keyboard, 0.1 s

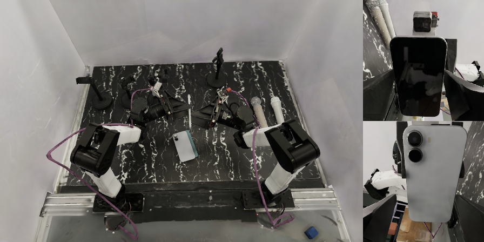R 34 747 460, -94 -10 33, -2 97 25, 90. L 4 747 498, 91 -4 40, 6 -97 -23, 71. Camera 962, -2 86 51, 100 2 0

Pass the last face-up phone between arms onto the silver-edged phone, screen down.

R> a2 L> f1 x41
